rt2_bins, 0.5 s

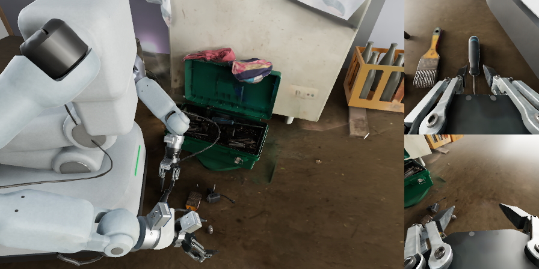R 293 -335 223, 78 20 -60, 25 -97 1, 101. L 130 -15 34, -23 -63 -75, -94 34 1, 37. Camera 232 -705 953, 6 75 -66, 100 -8 0

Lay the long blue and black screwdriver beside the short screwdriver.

0 128 128 128 128 128 128 0 129 130 142 128 128 128 159
